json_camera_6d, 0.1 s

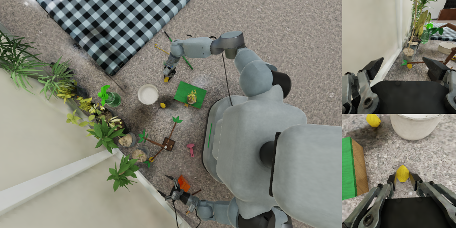R -34 -273 1249, -26 48 84, -84 -54 4, 35. L -62 431 997, -87 -39 31, 43 -90 7, 101. Camera 1251, -1 -6 -100
{"right": {"position": [-0.034, -0.273, 1.249], "rotation": [-0.472, 0.696, -0.541, -0.842, -0.538, 0.042], "gripper": 0.035}, "left": {"position": [-0.062, 0.431, 0.997], "rotation": [-0.249, -0.195, -0.949, 0.432, -0.899, 0.071], "gripper": 0.101}}

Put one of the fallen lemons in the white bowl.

{"right": {"position": [-0.036, -0.274, 1.218], "rotation": [-0.472, 0.696, -0.540, -0.843, -0.537, 0.045], "gripper": 0.028}, "left": {"position": [-0.062, 0.431, 0.997], "rotation": [-0.249, -0.195, -0.949, 0.432, -0.899, 0.071], "gripper": 0.101}}
